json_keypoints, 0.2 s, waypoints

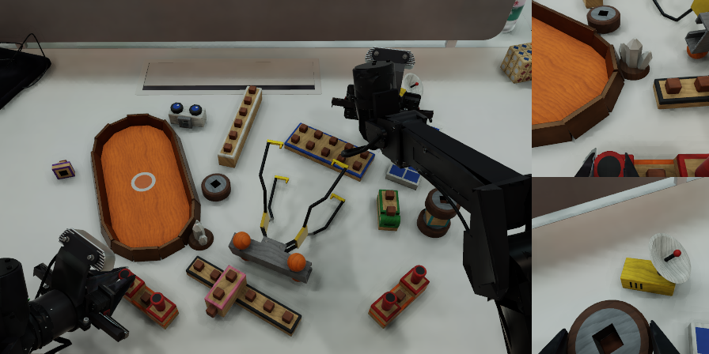R 657 -203 81, 84 -25 -48, -28 -96 2, 51. L 309 220 59, 70 -51 -50, -59 -81 2, 18. Camera -1 3 698, 61 1 -79, 0 -100 -2
{"right": {"points": [556.2, -173.4, 138.2, 667.0, -169.1, 80.2, 647.4, -237.6, 81.3]}, "left": {"points": [225.7, 281.7, 118.9, 298.3, 204.7, 59.2, 320.5, 235.3, 58.7]}}

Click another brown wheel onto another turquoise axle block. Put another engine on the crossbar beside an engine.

{"right": {"points": [556.3, -179.2, 140.5, 666.8, -178.1, 85.3, 651.8, -234.8, 85.3]}, "left": {"points": [221.3, 282.5, 111.8, 296.1, 213.9, 46.7, 309.2, 232.8, 45.9]}}
